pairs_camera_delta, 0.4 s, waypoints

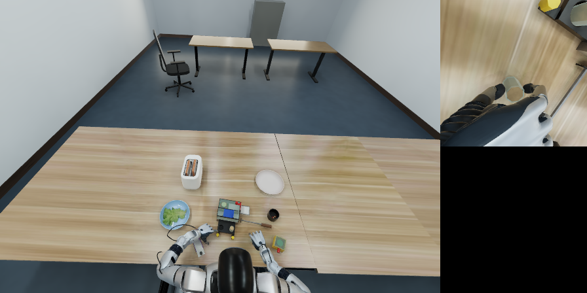R 197 565 1008, -12 51 85, -30 -83 46, 24, tips 6 79 134, 7 117 134, -5 80 89, -20 82 88, -33 86 82. L -54 560 1018, 33 83 44, 68 -53 51, 71, tips -11 58 136, -15 147 129, 7 81 87, 20 83 85, 34 87 79. Camera 1147, 3 -68 -74

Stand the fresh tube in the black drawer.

R: position x=+2 y=-24 z=-25 rotation rx=+0.5 ry=+0.4 rz=-0.3 grip=-14 thumb thumb_x=+0 thumb_y=-1 thumb_z=+0 index index_x=+0 index_y=+1 index_z=+0 ring ring_x=+0 ring_y=+0 ring_z=+0 | L: position x=+0 y=+0 z=+0 grip=+1 thumb thumb_x=+0 thumb_y=+1 thumb_z=+0
